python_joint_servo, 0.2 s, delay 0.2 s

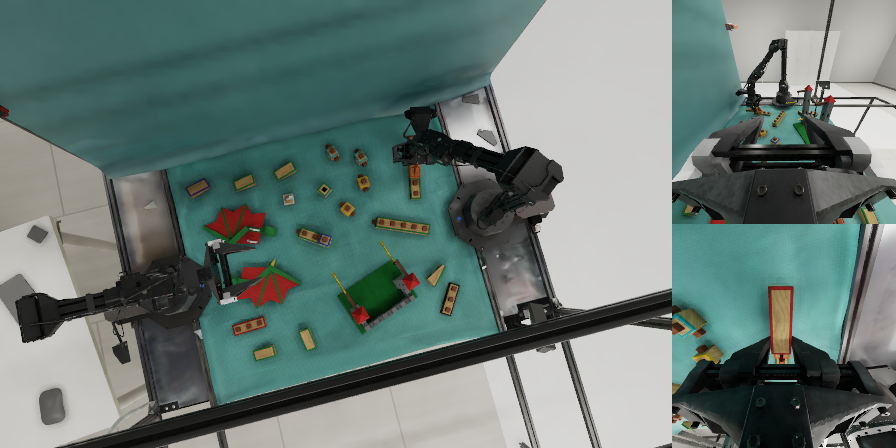R joints -53 -2 47 0 44 49, 206 -307 39, 0 0 -100, -20 -98 0, 31. L joints 0 -58 71 2 -14 -3, 0 189 306, 0 -100 2, -100 0 2, 66. Camera -94 22 1495, 12 -4 -99, -24 -97 1
right.servo_j([-0.917, -0.027, 0.826, 0.008, 0.772, 0.848])
right.gripper.move(0.031)
left.servo_j([0.003, -1.018, 1.236, 0.036, -0.249, -0.058])
left.gripper.move(0.066)

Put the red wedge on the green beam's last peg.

right.servo_j([-0.918, -0.004, 0.839, 0.011, 0.746, 0.836])
right.gripper.move(0.000)
